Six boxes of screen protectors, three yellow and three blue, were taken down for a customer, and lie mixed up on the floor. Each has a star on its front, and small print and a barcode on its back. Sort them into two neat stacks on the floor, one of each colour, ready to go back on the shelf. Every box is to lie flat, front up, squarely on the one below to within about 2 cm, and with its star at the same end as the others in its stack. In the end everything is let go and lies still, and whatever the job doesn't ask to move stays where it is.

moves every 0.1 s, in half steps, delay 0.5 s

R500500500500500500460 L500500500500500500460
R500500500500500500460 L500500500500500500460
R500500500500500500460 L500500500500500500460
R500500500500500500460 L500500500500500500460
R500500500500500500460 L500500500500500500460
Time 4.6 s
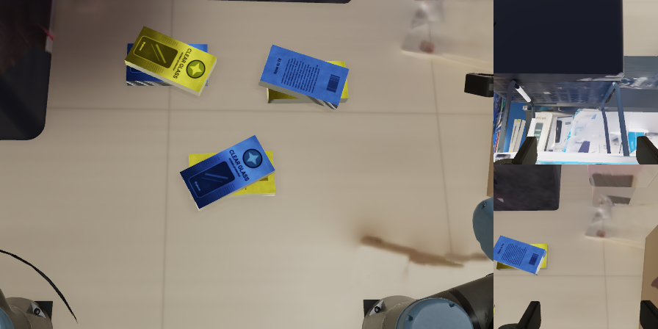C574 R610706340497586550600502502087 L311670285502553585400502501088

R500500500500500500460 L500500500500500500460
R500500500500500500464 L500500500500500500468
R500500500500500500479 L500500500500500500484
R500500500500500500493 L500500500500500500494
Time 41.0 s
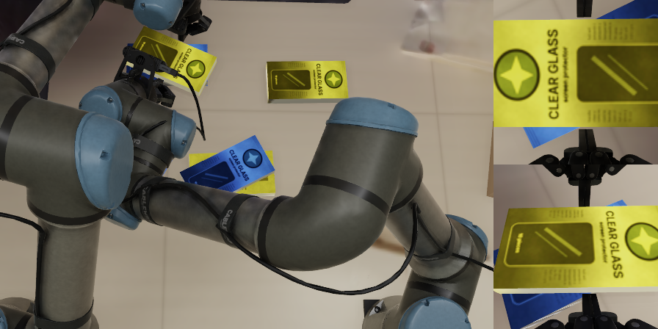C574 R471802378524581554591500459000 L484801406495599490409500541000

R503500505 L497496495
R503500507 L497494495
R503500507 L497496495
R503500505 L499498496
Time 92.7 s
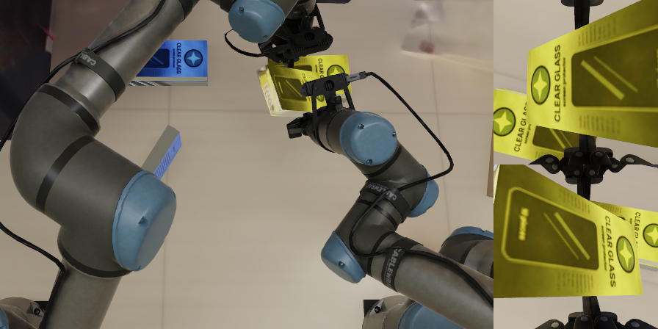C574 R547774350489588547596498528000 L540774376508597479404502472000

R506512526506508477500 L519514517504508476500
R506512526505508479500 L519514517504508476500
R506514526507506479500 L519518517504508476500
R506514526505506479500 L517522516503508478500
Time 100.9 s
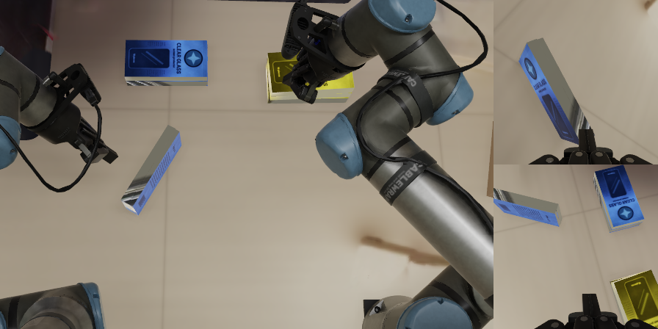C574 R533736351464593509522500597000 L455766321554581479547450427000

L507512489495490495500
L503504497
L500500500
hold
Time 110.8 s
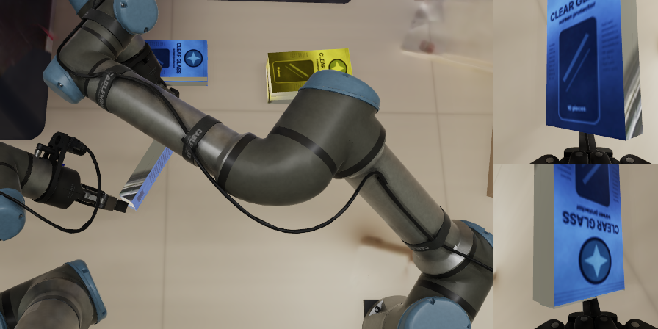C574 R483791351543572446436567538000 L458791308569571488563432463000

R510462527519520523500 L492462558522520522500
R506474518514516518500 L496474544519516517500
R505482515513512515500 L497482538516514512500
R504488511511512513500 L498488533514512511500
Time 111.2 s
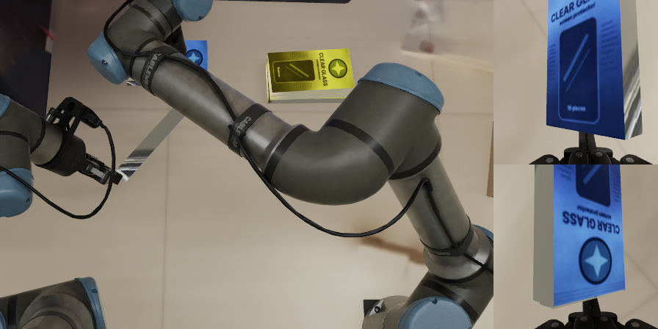C574 R487783358520585451433548556000 L455782320552585490567452444000

R503488513511512513500 L498488533512510509500
R504492511512512511500 L500492533514512510500
R503496513512512511500 L500496533514512510500
R503500513512512511500 L500498535516512510500
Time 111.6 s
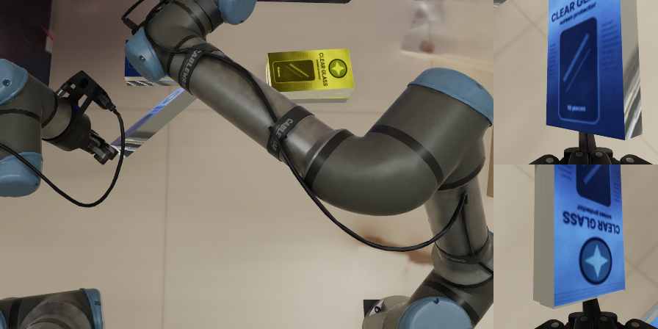C574 R489777363504592460435533568000 L453777329540591495566467432000

R503498513512510511500 L500498533514512510500
R502502511512510511500 L500502533514512510500
R503504513514510511500 L500504533514512510500
R503506513514512511500 L500506535515512508500
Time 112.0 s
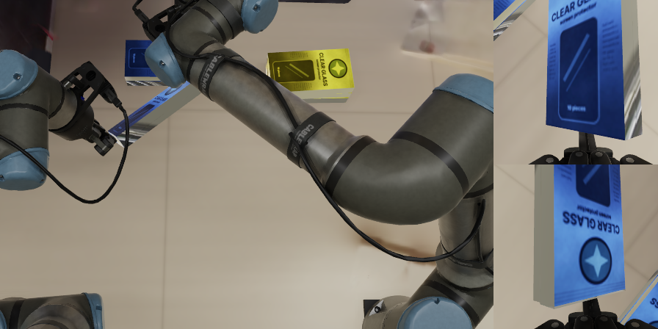C574 R491775367493595469439521576000 L452775336533594500562478425000

R501506513512510509500 L500504533515512508500
R502506511512510509500 L501506531515512508500
R501508513512510509500 L503506532515510508500
R504506511514512510500 L502508533515512508500
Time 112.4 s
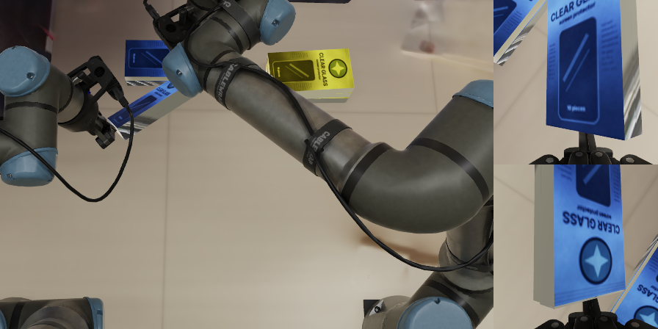C574 R492776370486596477443511581000 L452776342527596506557489419000

R501506513512510509500 L503508532513512507500
R502506511514510510500 L503508532515512508500
R499508512514510510500 L503510530515510506500
R502508511515510508500 L503510532515512506500
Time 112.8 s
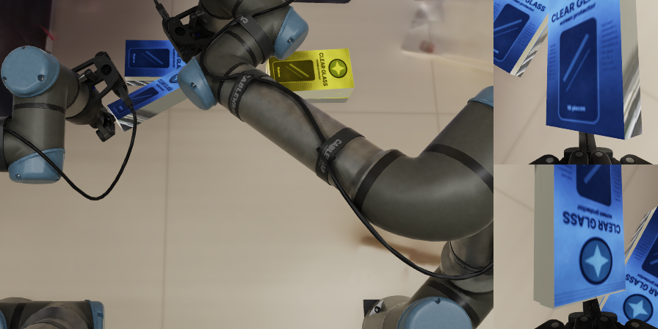C574 R493777373479597487448500586000 L451777348522597513552500414000

R500506510513510507500 L501510529513512505500
R500506510513510507500 L501508529515512506500
R500508510515510508500 L503508530515510506500
R500510510515510508500 L503510530515512506500
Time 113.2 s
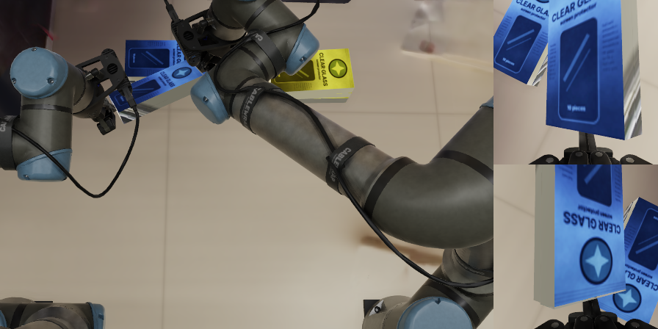C574 R494779376473596497455490589000 L450778354518596520546510412000

R500508510515508508500 L503510530513512505500
R498508510513508507500 L503510530515512506500
R500508510515508506500 L503510530515510506500
R500508510515510506500 L503510530515510506500
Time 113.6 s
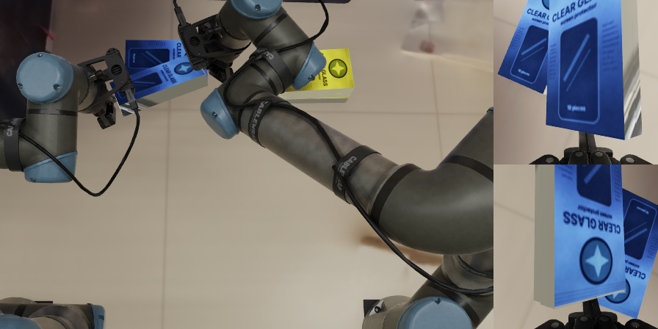C574 R495780378469595508462480590000 L450780359516595528539520410000

R500508510515510506500 L504510528514510503500
R498508510513510505500 L504510528514512503500
R498510510513510505500 L504512528516512504500
R497512512515510506500 L503512530516512504500
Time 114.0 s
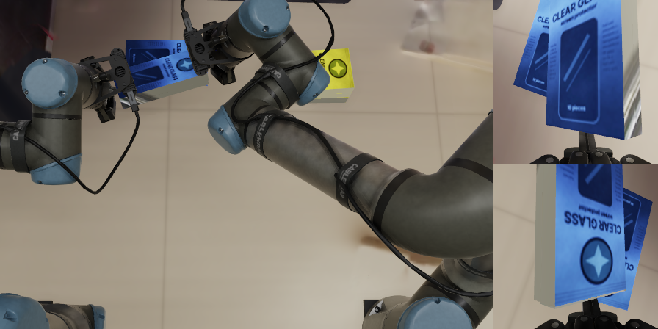C574 R496782381467592519468470590000 L450782365514592536532530410000

R498512510516508504500 L504512528516510504500
R498512510514508503500 L506510528514512501500
R500514510514510503500 L506510528514512501500
R500516510514510503500 L505510530514512501500
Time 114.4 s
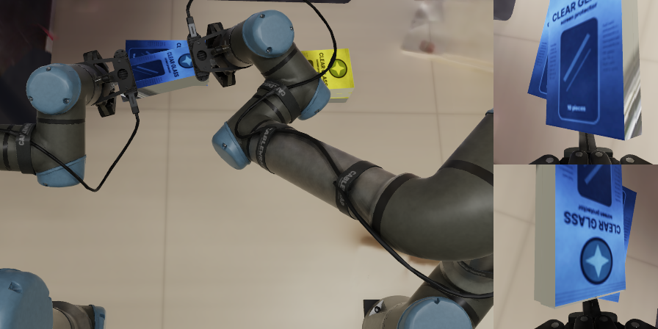C574 R497783384466589530476461589000 L450783371514589543525539411000

R498514510514510503500 L506512528514510501500
R498514510514508503500 L506512528514510501500
R498514510514508503500 L506512528514512501500
R498514510516508502500 L505512530516512502500
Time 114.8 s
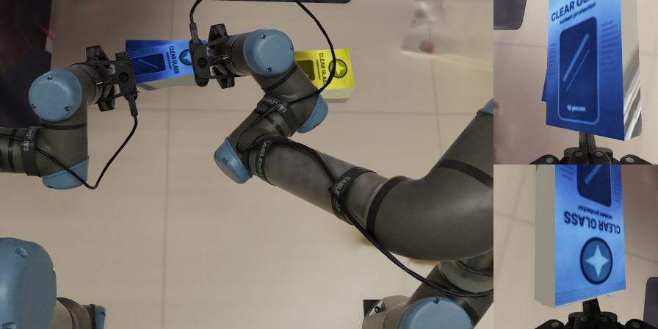C574 R498785386466585540481452586000 L450785376515585550519547414000

R498514510516510502500 L505512530516512502500
R498516510514510501500 L506512526514510501500
R498516510512508501500 L506512526514510501500
R498516510514508501500 L506512528515510499500
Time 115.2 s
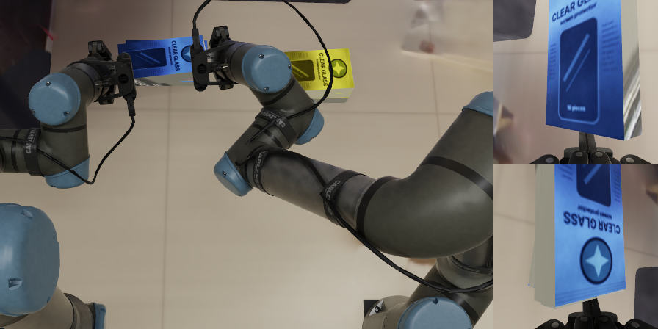C574 R499787389467580551489443582000 L450787382517580557512556418000

R498516508514508501500 L506514528515512499500
R497520505510506500500 L506516520511508498500
R495522503506504501500 L505518512506506499500
R496516499 L505512503
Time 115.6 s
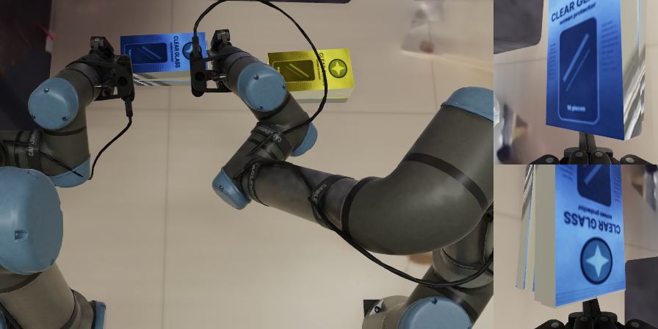C574 R499789391470574560494436577000 L450789387520575563507563423000

R495510497 L506506501
R497508497 L504506499
R495514497 L504510499
R497514497 L504512499
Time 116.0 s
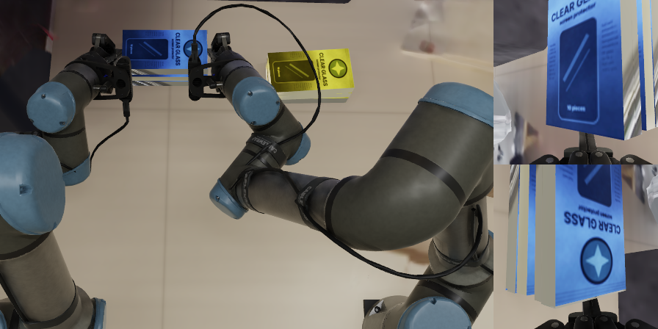C574 R499791393473569567498430571000 L450792392524569568502570429000

R497514497 L503510497
R500508498 L500506498
R503508497 L499502498
R511502498 L490500498
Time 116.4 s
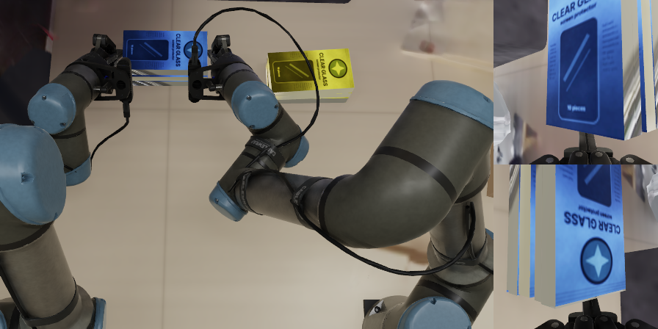C574 R499793394473568568499429570000 L450793393524569569502570429000

R516500500 L484498498
R518498500 L484496498
R510468500 L492466498
R504436499 L499436498
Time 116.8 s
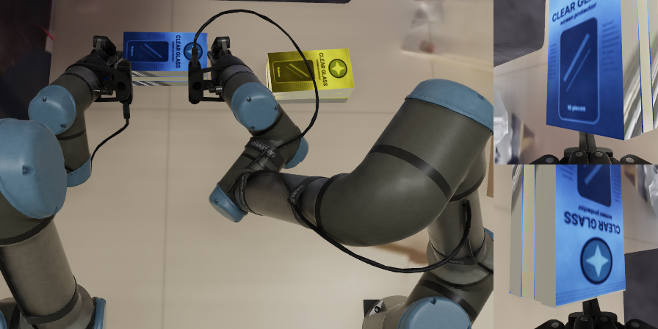C574 R499795394473568568499429570000 L450795393524569569502571429000

R500444500 L500442498
R500476500 L500474500
hold
hold
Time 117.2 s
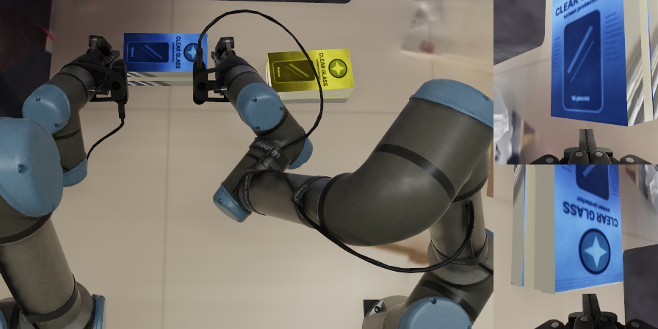C574 R501795393473568568499429570000 L448795393525569569501570429000

hold
R510480500 L490478500
R522456501 L478456499
R533438502500500500540 L469438499500500500540
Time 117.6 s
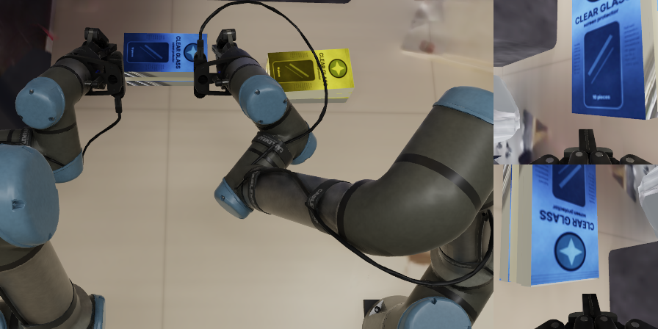C574 R502787393473568568499429570000 L448786392525569569501570429000

R533438500500500498540 L469436499500500500540
R531438499500500498540 L469436501500500500540
R531436499500500500540 L469436501500500500540
R533438502500500500540 L469438501502500500540
R533438500500500500540 L471436499502500500540
R523460499500500500537 L480458499500500500532
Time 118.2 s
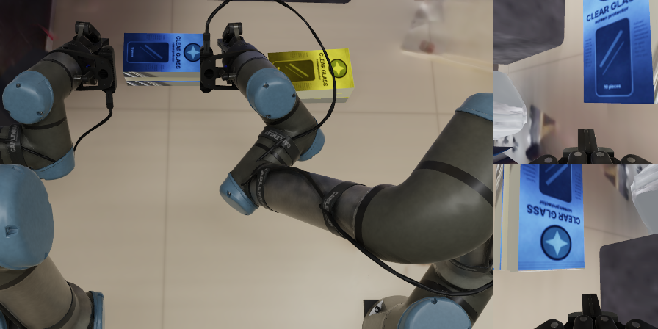C574 R506779394473568568499429570007 L444779392525569568501570429009

R510478500500500502525 L492478500500500500519
R502496500500500500513 L498498500500500500506
hold
hold
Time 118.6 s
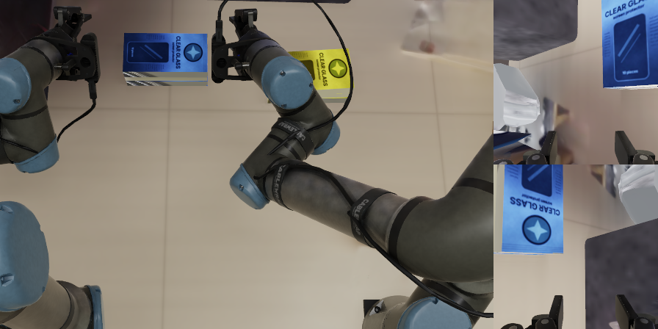C574 R510770394473568568499429570050 L439770392525569568501570429055

hold
hold
hold
hold
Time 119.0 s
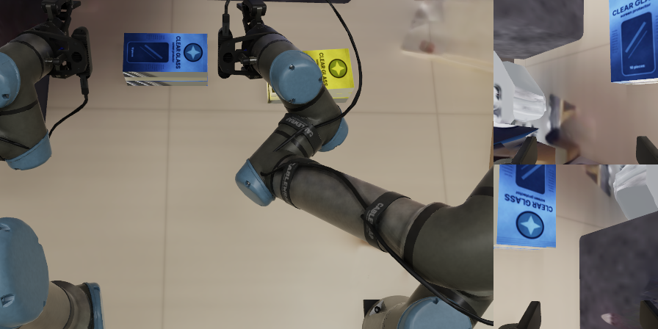C574 R513765394473568568499429571087 L436764392525569568501570429088

hold
hold
hold
hold
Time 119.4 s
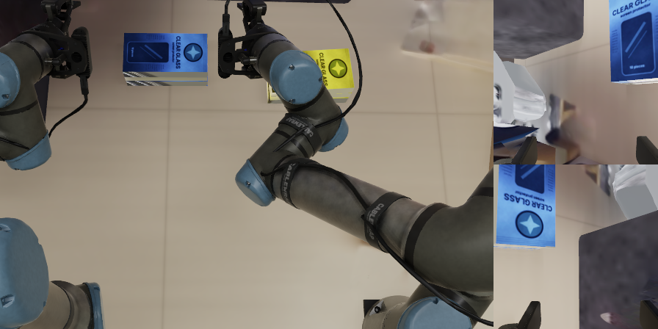C574 R513764394473568568499429570087 L436764392525569569501570429088

hold
hold
hold
hold
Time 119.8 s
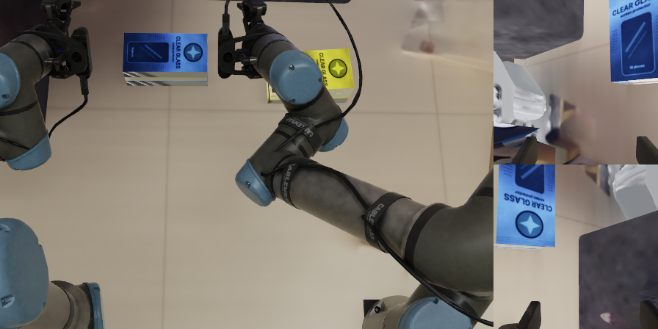C574 R513764394473568568499429570087 L436764392525569569501570429088

hold
hold
hold
hold
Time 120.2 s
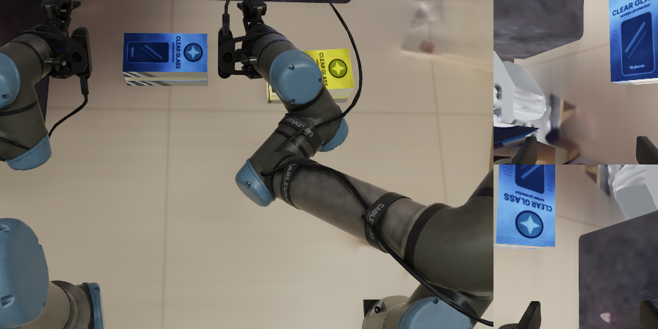C574 R513764394473568568499429570087 L436764392525569569501570429088

done
